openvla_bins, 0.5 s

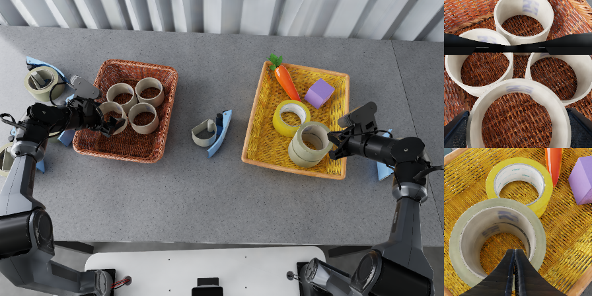R 290 -31 811, -41 -21 88, 84 -47 28, 0. L -317 -95 864, 33 -19 92, 83 53 -19, 82. Camera 868, 4 -40 -92

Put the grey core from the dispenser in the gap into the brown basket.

140 132 126 127 130 135 0 130 129 137 128 128 128 184
